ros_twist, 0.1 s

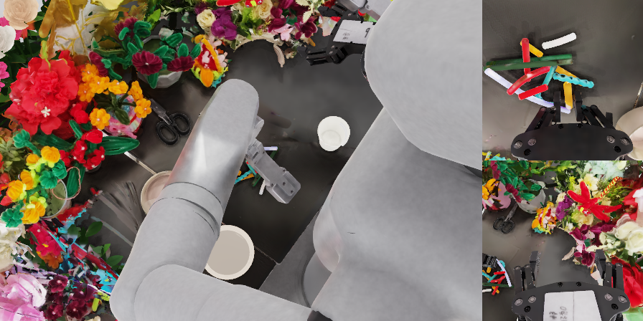R 268 -226 229, 82 11 -56, 15 -99 3, 70. L 287 -14 16, 1 -1 -100, 3 100 -1, 16. Camera 63 261 1249, 17 -23 -96, -81 -59 0

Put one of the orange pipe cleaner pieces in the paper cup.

right_twist: {linear: {x: 0.000, y: 0.000, z: 0.000}, angular: {x: 0.00, y: 0.00, z: 0.00}}
right_gripper: {position: 0.070}
left_twist: {linear: {x: -0.003, y: 0.010, z: -0.021}, angular: {x: 0.01, y: 0.03, z: 0.01}}
left_gripper: {position: 0.001}
